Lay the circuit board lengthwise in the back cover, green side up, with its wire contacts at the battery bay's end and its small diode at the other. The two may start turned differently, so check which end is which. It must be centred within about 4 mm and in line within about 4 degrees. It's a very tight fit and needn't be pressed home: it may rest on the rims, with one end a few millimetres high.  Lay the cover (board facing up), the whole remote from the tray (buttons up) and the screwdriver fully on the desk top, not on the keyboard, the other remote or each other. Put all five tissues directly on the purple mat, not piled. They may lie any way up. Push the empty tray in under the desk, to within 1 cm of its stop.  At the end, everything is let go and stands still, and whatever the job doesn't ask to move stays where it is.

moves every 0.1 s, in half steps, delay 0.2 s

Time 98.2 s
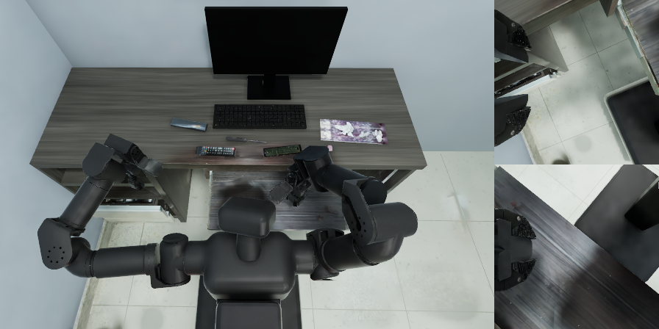C561 R542762341499599489444509583000e573643290 L399750368499600500457499410045e370706290

R463548398489552491500
R476578428490554486500
R495608457491546484500e423502624
R506626477492534486500e453524690
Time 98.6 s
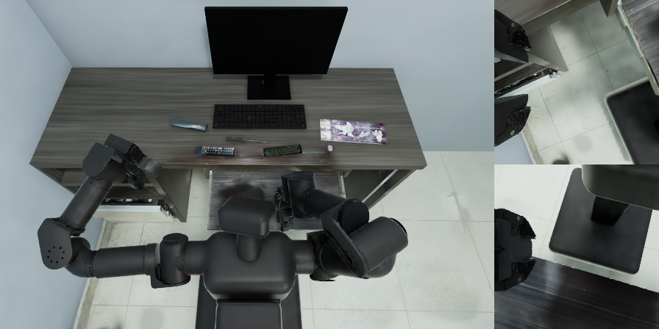C561 R534769323496599483478516596000e565642286 L399750368499600500457499410045e370706290

R503610476489518493500
R501586477493506498500
R498544488e507532579
R500514492e512514534
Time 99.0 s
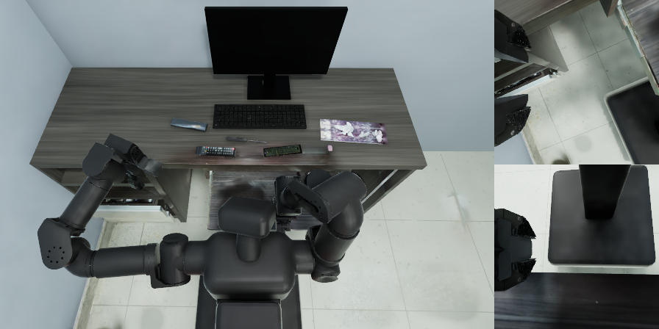C561 R534791319500598480500520598000e553646311 L399750368499600500457499410045e370706290

hold
hold
hold
hold
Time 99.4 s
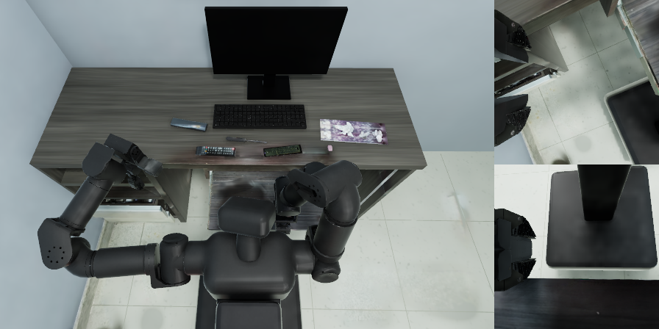C561 R534794317499598479501521598000e554649320 L399750368499600500457499410045e370706290

hold
R501500516504500499500
R502500533508500500500
R501500544513500500500e540510521
R502500554516500499500e552514528
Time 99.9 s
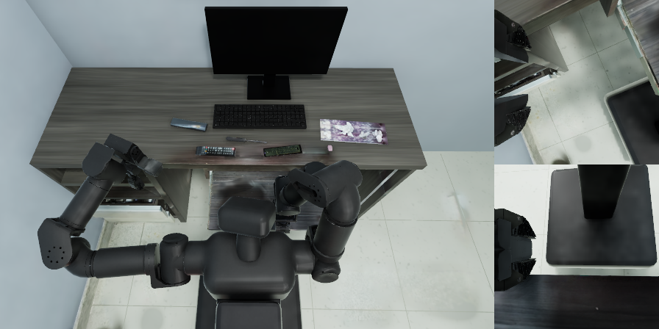C561 R533794319499598480500520598000e555649321 L399750368499600500457499410045e370706290

R498502584523500499500
R499502607529500499500
R498500624534500500500e540520528
R499498626535500500500e551528537
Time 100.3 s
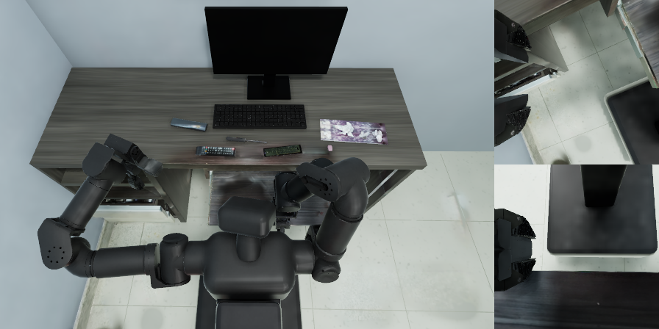C561 R534794327500599488500512599000e561651324 L399750368499600500457499410045e370706290

R495498621534502502500
R494498619532500503500
R496496623534500502500e529530533
R495494627535500500500e535536540
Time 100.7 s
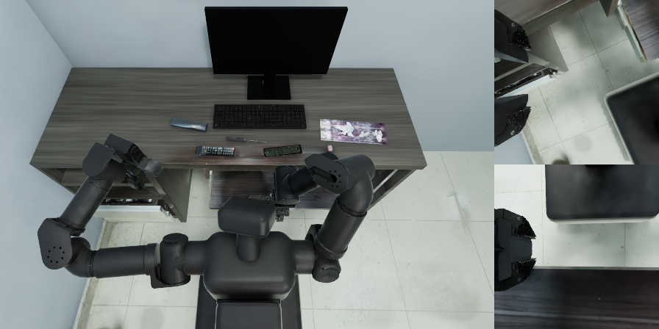C561 R535795349500599510500490599000e568656330 L399750368499600500457499410045e370706290

R494494623534500500500
R493494621532500503500
R493492609530500503500e519532530
R494490598528500502500e524534530
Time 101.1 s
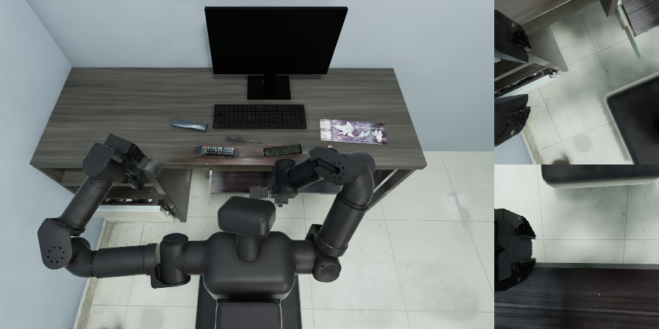C561 R535796367501596527500473596000e571661336 L399750368499600500457499410045e370706290

R494492575521500502500
R494492562517500501500
R494492556515500502500
R495490558515500502500e515524516
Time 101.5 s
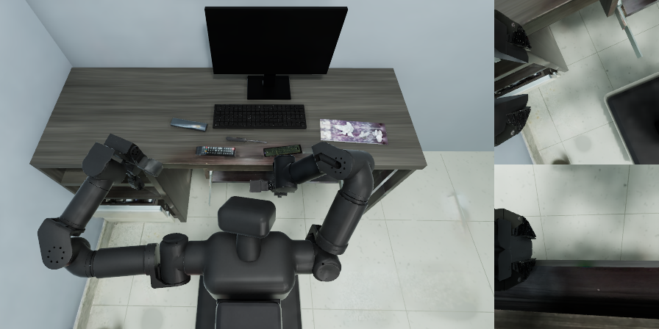C561 R535796381501592540500460592000e574666340 L399750368499600500457499410045e370706290

R494490544513500500500e519520513
R494490529509500501500
R494490521507500502500
R494490521505500503500
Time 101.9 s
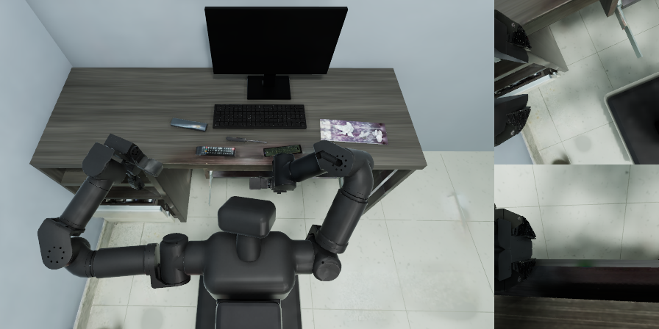C561 R535796386501590544500456590000e575669343 L399750368499600500457499410045e370706290

R494490521505500503500
R494490521507500502500
R494490521507500502500
R494490521506498500500
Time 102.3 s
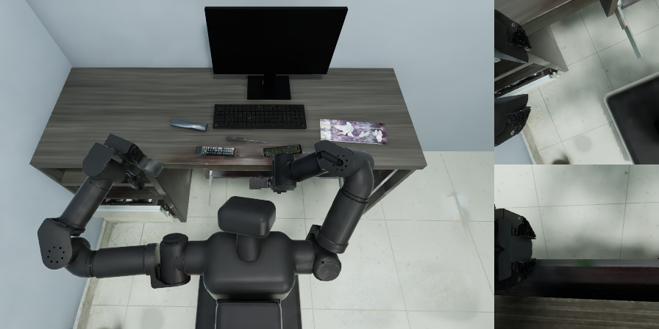C561 R535796386501590544501456590000e576669343 L399750368499600500457499410045e370706290

R494490521506498500500
R494490521507498502500
R494490521507500502500
R494490521
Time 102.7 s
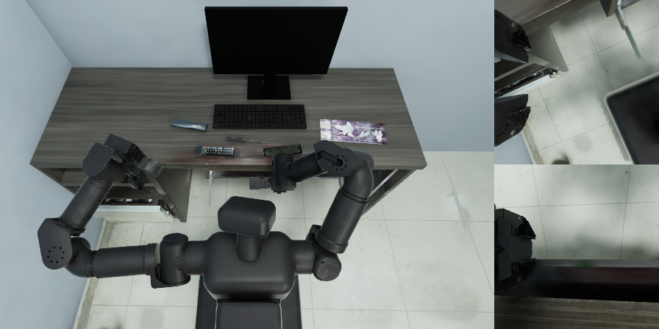C561 R535796386501590544500456590000e575669343 L399750368499600500457499410045e370706290

R494490521
R495482497501500502500
R494476473494500502500
R502458437482498501540
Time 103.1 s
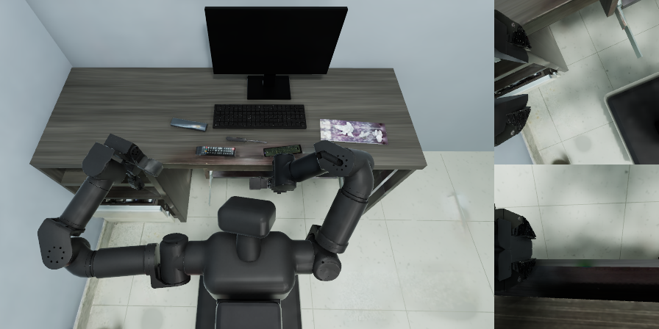C561 R535795386501589545501455589000e577668341 L399750368499600500457499410045e370706290

R511448411473498500540e548466444
R515424420473500502540e560464429
R515414426471500502540
R516424449480498502540
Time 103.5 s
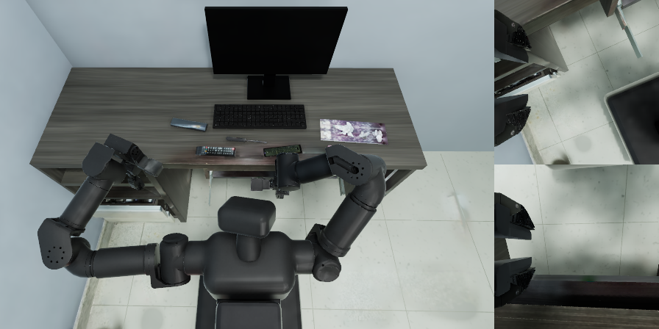C561 R536787373500595531501469595031e582663334 L399750368499600500457499410045e370706290

R512440463485498500536
R508470479492500500522
R501488498500500500511
hold
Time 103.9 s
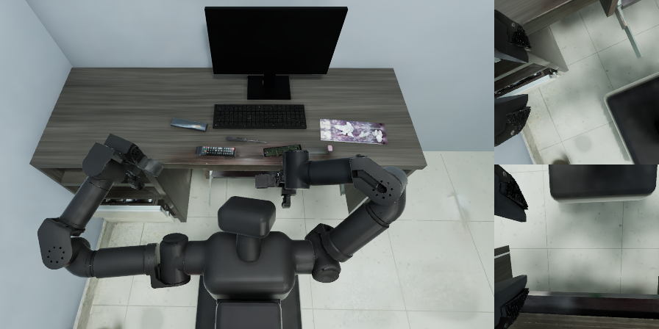C561 R539774362499599516501484599076e591659323 L399750368499600500457499410045e370706290

hold
hold
hold
hold
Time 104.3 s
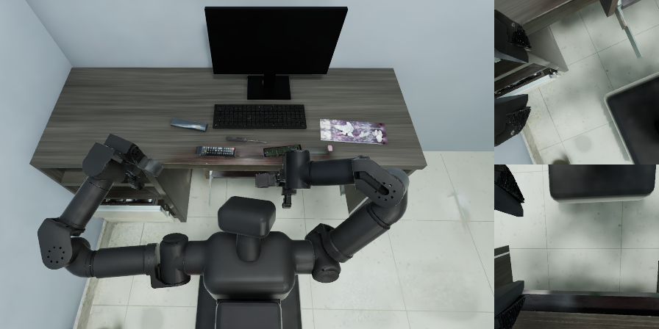C561 R539773362499599516501484599083e591659322 L399750368499600500457499410045e370706290

hold
hold
hold
hold
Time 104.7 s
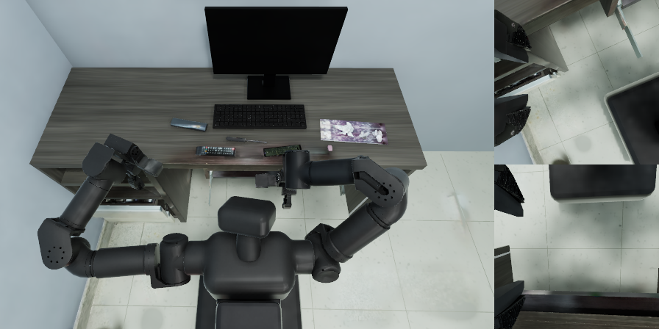C561 R539773362499599516501484599083e591659321 L399750368499600500457499410045e370706290

hold
hold
hold
hold
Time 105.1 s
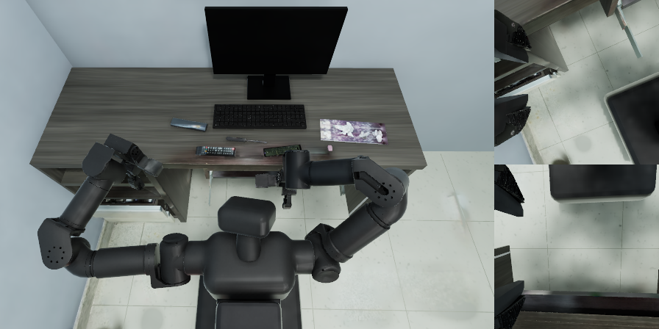C561 R539773362499599516501484599083e591658321 L399750368499600500457499410045e370706290

done
